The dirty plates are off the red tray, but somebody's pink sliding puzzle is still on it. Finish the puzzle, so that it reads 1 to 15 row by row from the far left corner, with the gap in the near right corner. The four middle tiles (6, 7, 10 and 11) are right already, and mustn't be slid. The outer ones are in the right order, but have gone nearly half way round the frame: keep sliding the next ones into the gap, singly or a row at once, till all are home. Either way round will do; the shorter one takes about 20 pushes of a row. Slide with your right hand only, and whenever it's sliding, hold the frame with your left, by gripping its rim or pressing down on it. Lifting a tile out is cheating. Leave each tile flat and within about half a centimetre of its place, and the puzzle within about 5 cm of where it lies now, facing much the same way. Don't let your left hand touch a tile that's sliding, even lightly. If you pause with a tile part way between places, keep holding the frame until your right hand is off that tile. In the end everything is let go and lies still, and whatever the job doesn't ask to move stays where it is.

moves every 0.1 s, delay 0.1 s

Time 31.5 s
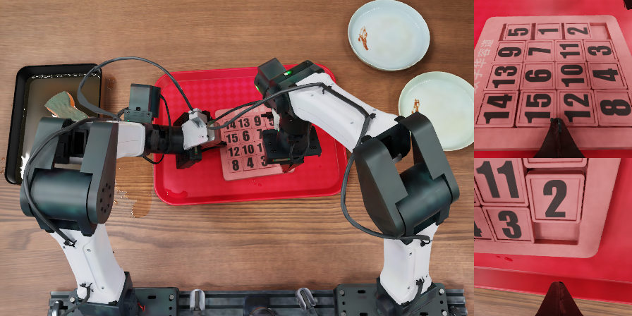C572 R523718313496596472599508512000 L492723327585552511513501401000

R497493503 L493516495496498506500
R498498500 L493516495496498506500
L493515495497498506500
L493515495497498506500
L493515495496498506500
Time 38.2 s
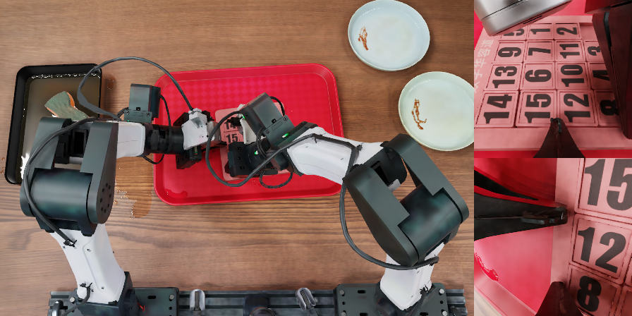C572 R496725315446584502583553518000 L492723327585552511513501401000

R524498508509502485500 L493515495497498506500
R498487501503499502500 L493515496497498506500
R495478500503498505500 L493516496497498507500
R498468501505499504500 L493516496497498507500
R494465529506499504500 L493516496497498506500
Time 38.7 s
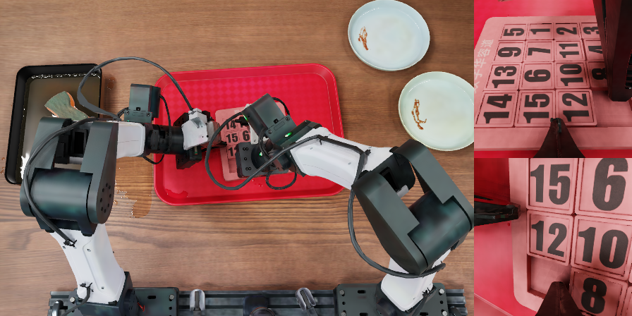C572 R501724316456589507589543519000 L492723327585552511513500401000

R488468556506499505500 L493516496497498506500
R481484586506498506500 L493516495497498507500
R479504596505497506500 L493516495496498507500
R487518562502496503500 L493516496497498507500
R493521528500496501500 L493515496497498506500
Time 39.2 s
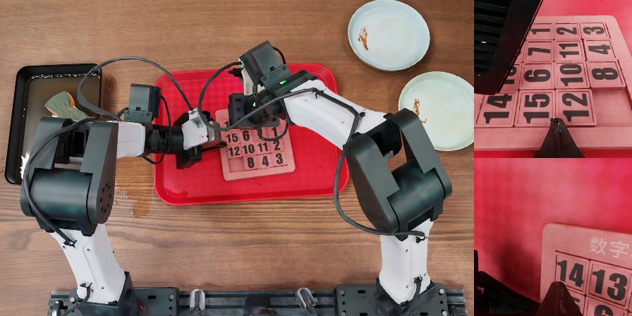C572 R496720342450586512586547518000 L492723327585552511513500401000

R495508507500496501500 L493516496497498506500
R493499505502496501500 L493516496497498507500
R495499504502497500500 L493516495496498507500
R496498504 L493516496497498507500
R496498504 L493515496497498506500
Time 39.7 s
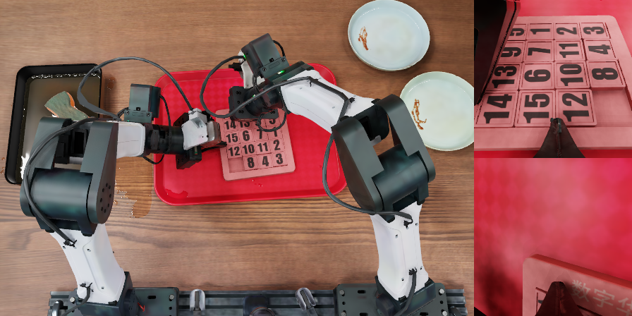C572 R496724346450586510586548519000 L492723327585552511513500401000

R495498504 L493516496497498506500
R496498504 L493516496497498507500
R497498502 L493516495496498507500
R498498500 L493516496497498506500
L493516496497498506500
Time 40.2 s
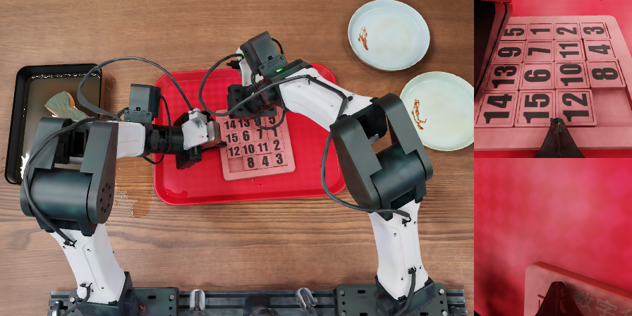C572 R495724347449586510585548521000 L492723327585552511513500401000

L493515496497498507500
L493516496497498507500
L493516496497498507500
L493515496497498506500
L493516496497498506500
L493516496497498507500
R502510499498501499500 L493516496497498507500
R503520498496501498500 L493515496497498506500
R503520494495500498500 L493516496497498506500
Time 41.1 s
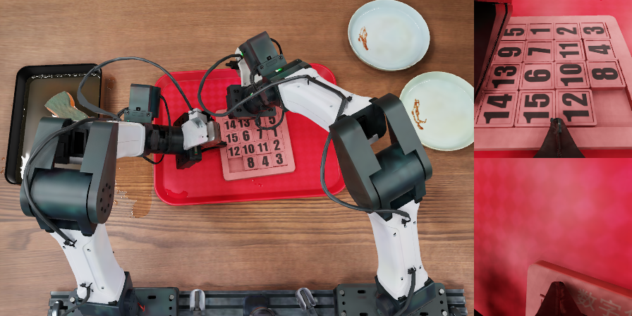C572 R495724347449586510585548522000 L492723327585552511513500401000

R504519490493500498500 L493516496497498507500
R505513479488501499500 L493516496497498507500
R505507469483500501500 L493515496497498506500
R506507463479500501500 L493515496497498506500
R506507460477501501500 L493516496497498507500
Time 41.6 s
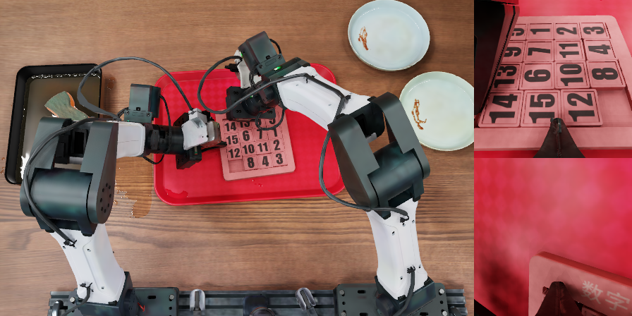C572 R495725343449586502585550518000 L492723327585552511513500401000

R504501484491502500500 L493516495497498507500
R501495506505502500500 L493516496497498506500
R501483507507501501500 L493516496497498507500
R501472504507501502500 L493516495496498507500
R527468505508503483500 L493516496497498507500
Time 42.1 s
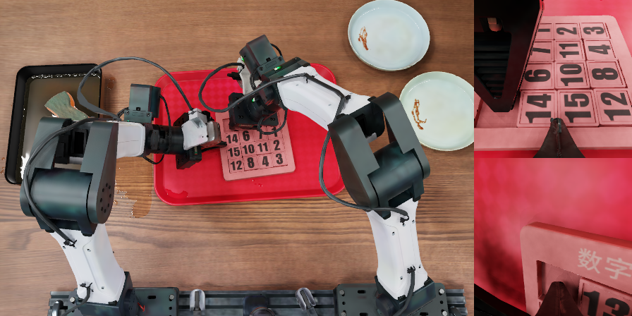C572 R496725339450587496585550514000 L492723326585552511513500401000

R553465508509504463500 L492516496497498507500
R575480519515505445500 L493515496497498507500
R587494530521503435500 L493515496497498507500
R567509525517502450500 L493516496497498507500
R544520519510502467500 L493516496497498506500
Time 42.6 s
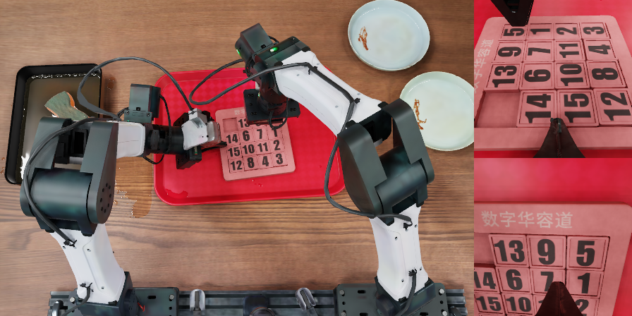C572 R516719340500600502599500514000 L492723326585552511513501401000

R525519511505502482500 L493516496497498507500
R514509506503502491500 L493516496497498507500
R507500505503502495500 L493515496497498507500
R505499504503502497500 L493516496497498507500
R504499503502502498500 L493516496497498507500
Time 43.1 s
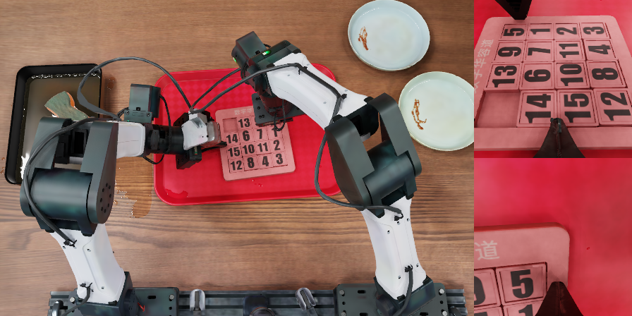C572 R524724343520598507597479514000 L492723326585552511513501401000

R504501501502502498500 L493516496497498507500
R503501501 L493516496497498507500
R503501500 L493516496497498507500
R502501500 L493515496497498507500
L493516496497498507500
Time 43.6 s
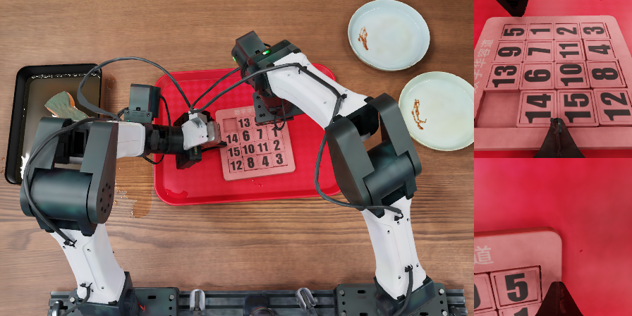C572 R525723344522597508596477513000 L492723326585552511513501401000

R501502499 L492516496497498507500
R501501498 L493516496497498506500
R501501497 L493515496497498506500
R501501498 L493516496496498507500
L493516496496498507500
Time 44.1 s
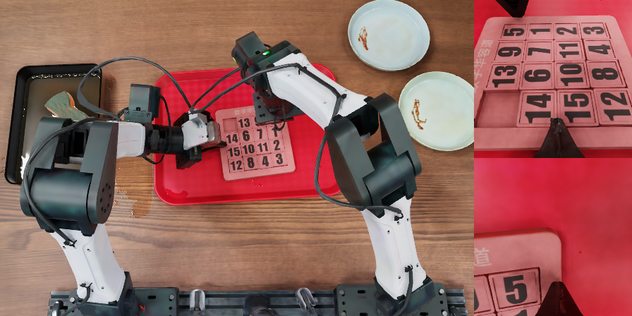C572 R525724344522597509597477512000 L492723326585552511513501401000

L493515496497498507500
L493515496497498506500
L493515496497498506500
L493516496497498507500
R500510499498499499500 L493516496496498507500
R500521497496498499500 L492516496497498507500
R499522496495498499500 L493515496497498506500
R499521494494498500500 L493515496497498507500
R491514494494498505500 L493516496496498507500
R483509493494498510500 L493516496496498506500
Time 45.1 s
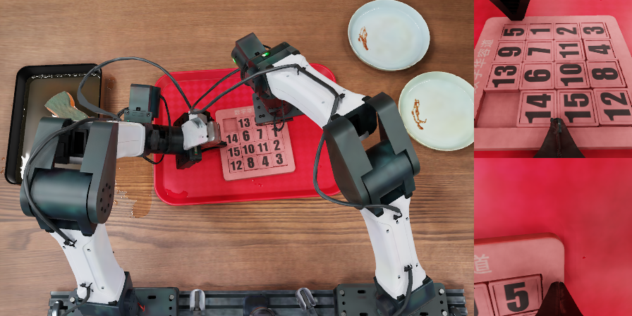C572 R524725344522597509597477512000 L492723326585552511513501401000

R473509492492497517500 L493515496497498506500
R462510489490497523500 L493515496497498507500
R456510488489497527500 L493516496496498507500
R456509485488497527500 L493515496497498506500
R485500491494497510500 L493515496497498506500
R509492498500498495500 L493516496496498507500
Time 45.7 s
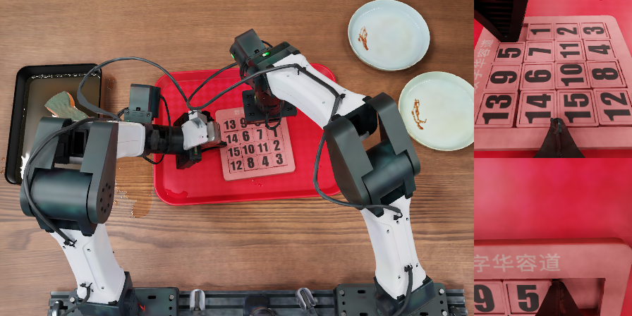C572 R515726344501600505599498513000 L492723326585552511513501401000

R507481497502498497500 L493516496496498507500
R503469498503498500500 L493515496497498507500
R505464473494498504500 L493515496497498507500
R509464449486498506500 L493515496497498507500
R513482425477499509500 L493516496497498507500
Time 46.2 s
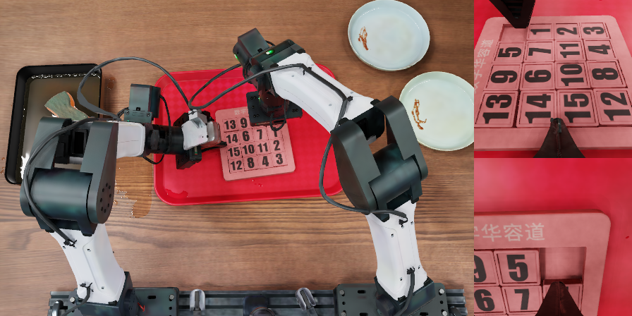C572 R518721338504600500599496513000 L492723326585552511513501401000

R512500414472500511500 L493516496497498507500
R506513438477500509500 L493516496496498507500
R499515469485499507500 L493515496497498507500
R494507492493499506500 L493515496497498507500
R496505496495499504500 L493516496497498507500
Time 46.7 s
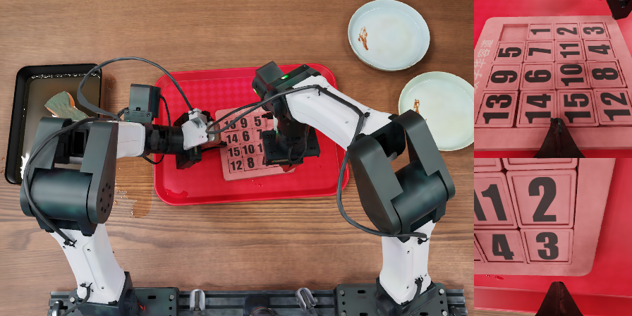C572 R524722314500597474599504512000 L492723326585552511513501401000

R497504497496499503500 L493516496497498507500
R498503498497499503500 L493516496496498507500
R498503498497499503500 L493515496497498507500
R498503498497499503500 L493515496497498507500
R499503499498499502500 L493515496497498507500
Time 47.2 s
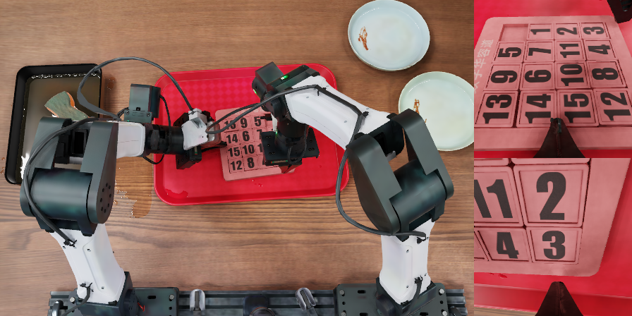C572 R523722314498596472599506512000 L492723326585552511513501401000

R499502499 L493516496497498507500
L493516496497498507500
L493515496496498507500
L493515496496498507500
L493516496497498507500
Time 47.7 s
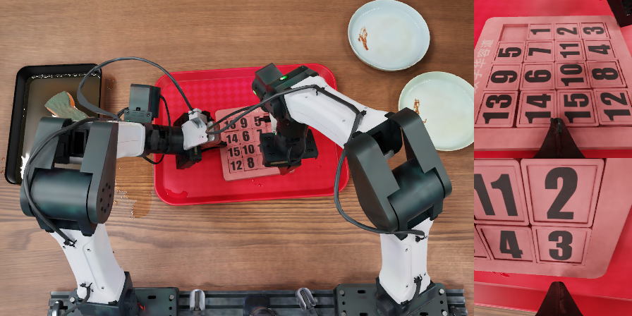C572 R522723313497596471599508514000 L492723326585552511513501401000

L493516496497498507500
R502508499498501499500 L493515496497498507500
R503516497495501497500 L493515496497498507500
R503515499497501497500 L493515496497498507500
R501509503500500498500 L493516496496498507500
R500506512506500498500 L493516496497498507500
R499502521512500499500 L493515496497498507500
